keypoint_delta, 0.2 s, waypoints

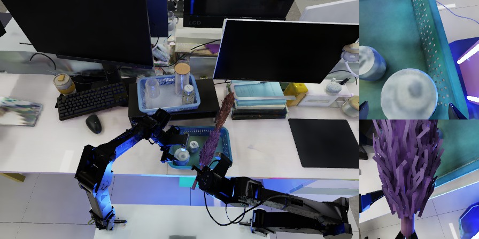R 90 787 249, -36 71 60, 71 63 -32, 3. L 11 864 362, 60 79 -16, -23 -2 -97, 77. Camera 953, 2 85 52, 100 -2 0

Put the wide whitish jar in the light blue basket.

R500500500503502499497497502 L513524501499501496501501505
